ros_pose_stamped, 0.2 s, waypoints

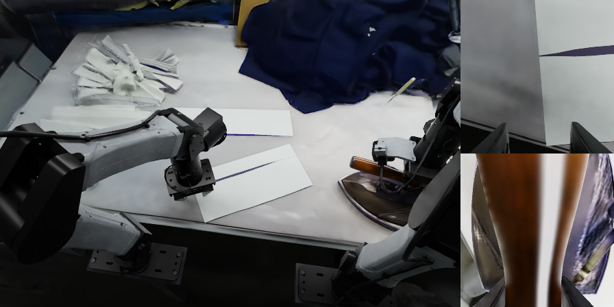R 224 -350 116, -11 -7 -99, 97 -22 -9, 32. L 157 129 48, -5 -3 -100, 41 -91 0, 41. Camera -119 4 704, 52 7 -85, 14 -99 0
right_pose: {position: {x: 0.2239, y: -0.3504, z: 0.1163}, orientation: {x: -0.778, y: -0.625, z: 0.063, w: 0.008}}
right_gripper: {position: 0.0324}
left_pose: {position: {x: 0.1573, y: 0.1286, z: 0.0484}, orientation: {x: 0.977, y: 0.212, z: -0.028, w: 0.007}}
left_gripper: {position: 0.0408}

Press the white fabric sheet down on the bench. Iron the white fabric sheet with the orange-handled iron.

right_pose: {position: {x: 0.2294, y: -0.3604, z: 0.1196}, orientation: {x: -0.784, y: -0.617, z: 0.059, w: -0.035}}
right_gripper: {position: 0.0000}
left_pose: {position: {x: 0.1650, y: 0.1308, z: 0.0561}, orientation: {x: 0.974, y: 0.226, z: -0.008, w: -0.003}}
left_gripper: {position: 0.0414}
